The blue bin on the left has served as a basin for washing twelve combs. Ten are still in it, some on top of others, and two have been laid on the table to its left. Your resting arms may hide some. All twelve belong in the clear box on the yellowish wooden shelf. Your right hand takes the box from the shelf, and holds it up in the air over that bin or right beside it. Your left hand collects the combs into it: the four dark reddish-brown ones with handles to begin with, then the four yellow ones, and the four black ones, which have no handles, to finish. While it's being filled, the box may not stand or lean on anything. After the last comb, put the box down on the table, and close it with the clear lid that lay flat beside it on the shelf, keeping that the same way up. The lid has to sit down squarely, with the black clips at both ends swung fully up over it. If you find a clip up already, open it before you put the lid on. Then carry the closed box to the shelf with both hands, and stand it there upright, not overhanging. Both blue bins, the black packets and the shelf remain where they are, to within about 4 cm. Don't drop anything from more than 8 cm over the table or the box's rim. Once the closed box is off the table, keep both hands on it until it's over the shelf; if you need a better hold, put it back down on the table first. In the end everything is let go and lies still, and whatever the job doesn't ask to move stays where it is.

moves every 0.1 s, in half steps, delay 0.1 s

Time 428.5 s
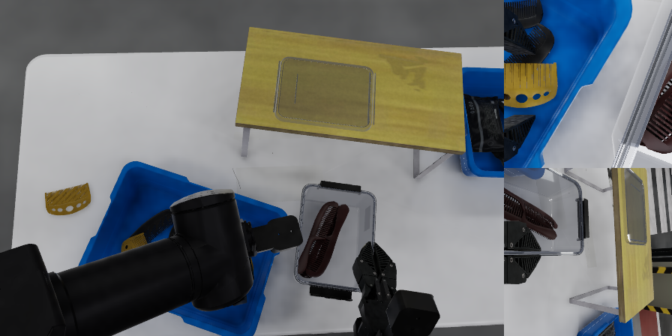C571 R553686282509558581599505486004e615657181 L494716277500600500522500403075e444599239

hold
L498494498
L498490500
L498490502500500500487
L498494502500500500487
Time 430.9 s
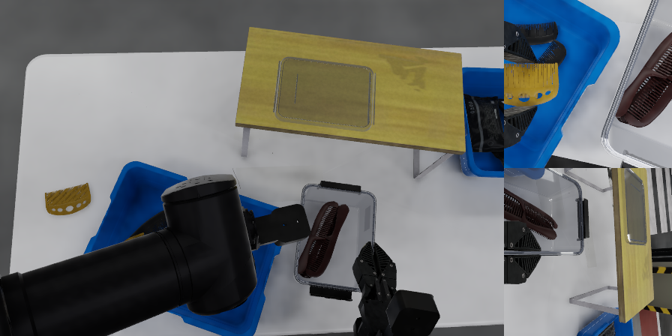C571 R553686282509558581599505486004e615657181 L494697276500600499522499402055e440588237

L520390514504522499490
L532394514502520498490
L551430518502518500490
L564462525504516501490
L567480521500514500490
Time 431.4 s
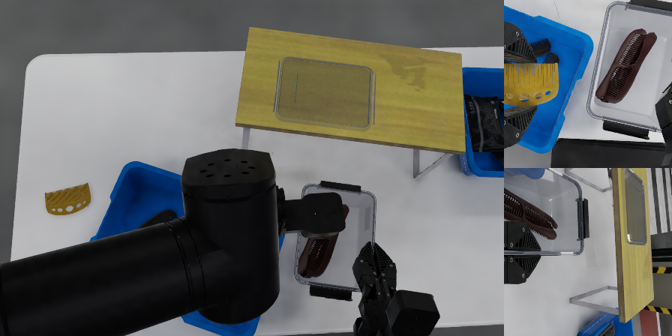C571 R553686282509558581599505486004e615657181 L504675279500600500504500400055e444576239

L569488522500514500490e550506534
L573496524502514500490e554512535
L576502517500514498490
L573502520500514498490
L573502520500514500490
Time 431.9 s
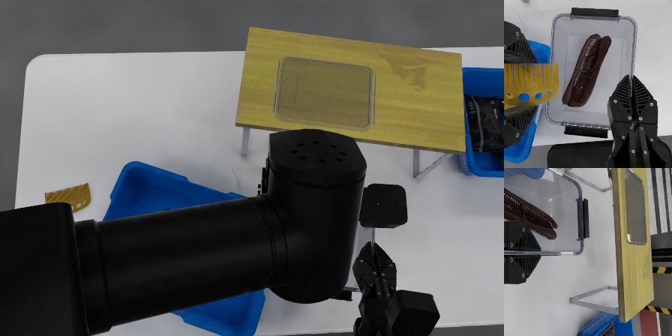C571 R553686282509558581599505486004e615657181 L520673283500600500493500400055e456576247

L573502520500514500490
L573508520500514500490
L571516520500512500490
L558518515500510500490
L529538508
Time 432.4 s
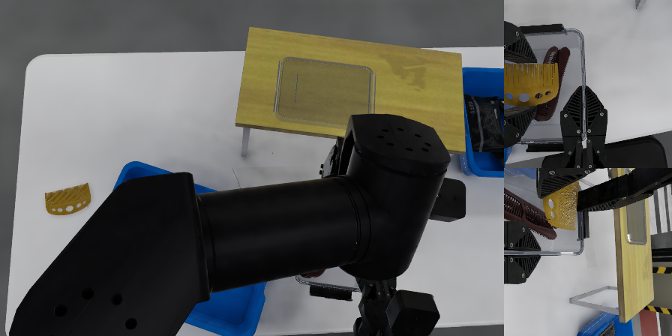C571 R553686282509558581599505486004e615657181 L537675288500600500482500402055e472578252

L507558503
L499568496e504554503
L501564496e502552502
L503560493
L502558498
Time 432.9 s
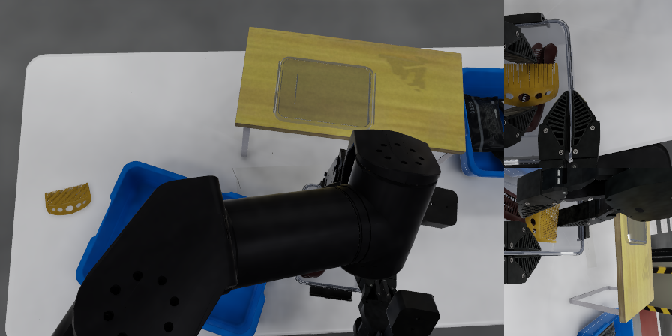C571 R553686282509558581599505486004e615657181 L539688289500600500480500402055e476587254

L502538498
L500516498
L504502501500500498514
L504502501500502498509
L502502498500502500507
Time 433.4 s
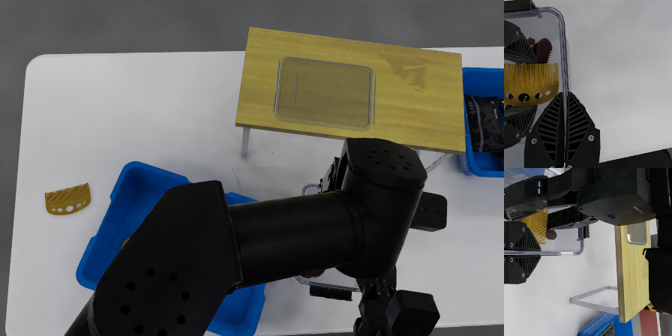C571 R553686282509558581599505486004e615657181 L539693289500600500480500402062e476591254

hold
hold
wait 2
L500462500
L500424500
L502398509
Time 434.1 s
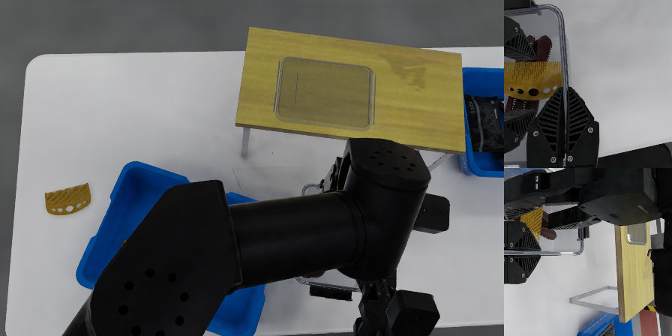C571 R553686282509558581599505486004e615657181 L539690288499600499480499402063e476589254

L503398507
L503438505e489476496
L503476507e492498498
hold
hold
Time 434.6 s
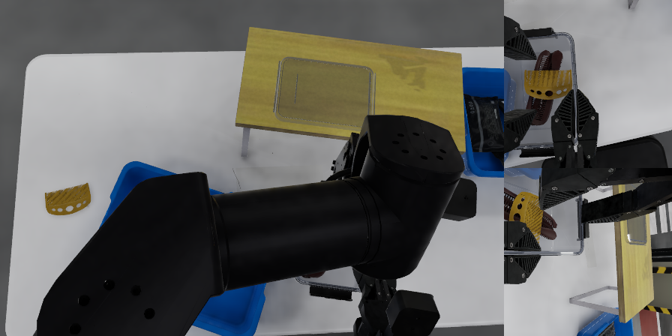C571 R553686282509558581599505486004e615657181 L540675289500600500480500402063e473581253

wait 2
L471498492500494498500
L442498485500488500500
L428498482500486500500
L460496488500494500500
L457496490500492500506
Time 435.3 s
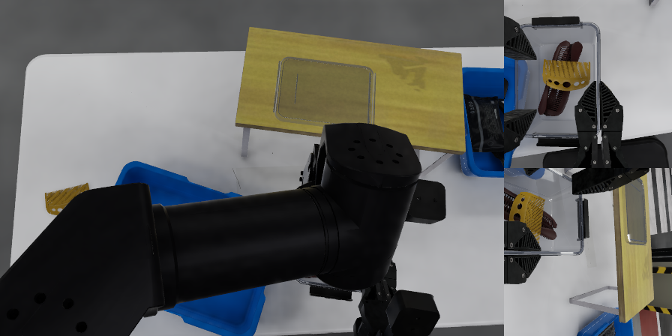C571 R553686282509558581599505486004e615657181 L529675286500600500487500401063e464581250

L442498485500490500506
L425498485502486500505
L457498490502492500500
L458500488500492500500
L442502485500490500500
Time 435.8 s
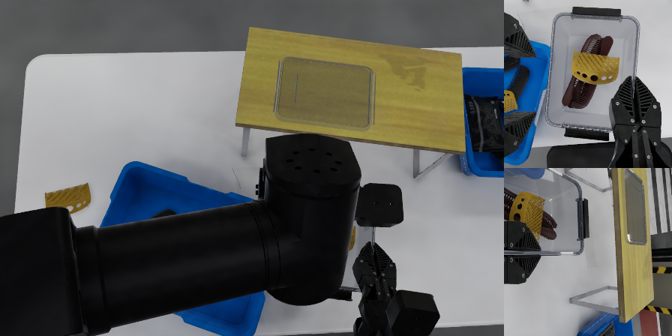C571 R553686282509558581599505486004e615657181 L517675283500600500495500400068e452581245

L425504485500486500500
L456504487500492500500
L457514490502492500506
L448524486502490500506
L432534481498486502505
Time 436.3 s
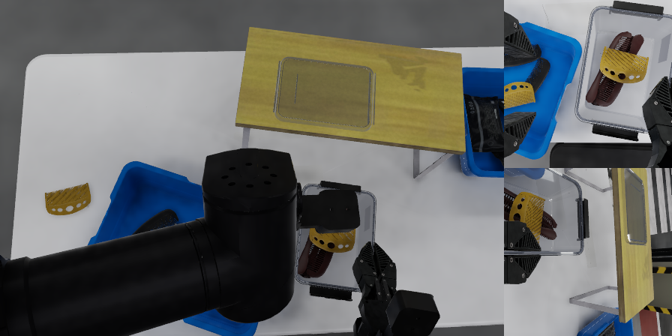C571 R553686282509558581599505486004e615657181 L501678279501600501506501400072e441583238

L460522486498492502500
L465530489500492500500
L460544488500490500500
L448556484498486500500
L467536490500492500500
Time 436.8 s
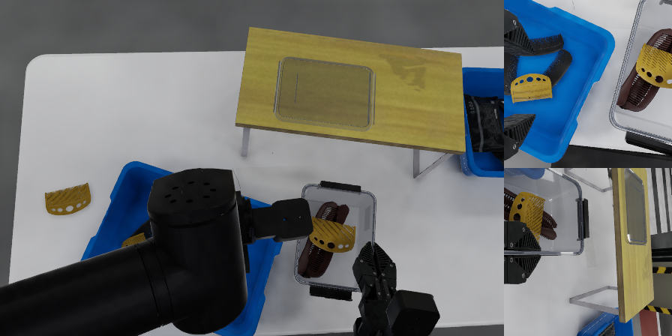C571 R553686282509558581599505486004e615657181 L491685277501600500514500401073e435587233

L469538490500492500500
L465550491500490500500
L458558486498488502500
L472540488500492500500
L487536495500494500500
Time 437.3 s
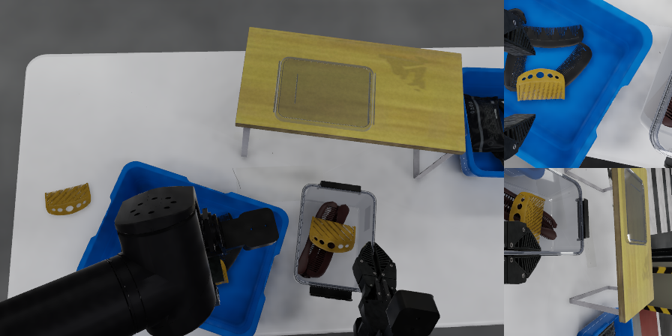C571 R553686282509558581599505486004e615657181 L483696274500600500522500403073e431592228

L494538497
L500536498500496500500
L500530500
L500522500
L500518500
